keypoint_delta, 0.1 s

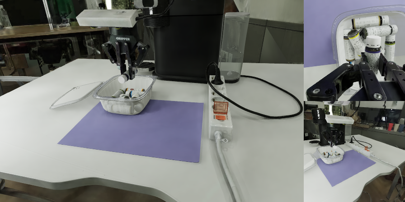R -79 197 565, -2 100 3, -93 -3 38, 22. Camera 301, -2 45 89, 100 5 0

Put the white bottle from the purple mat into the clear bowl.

R490501521483499499525501483
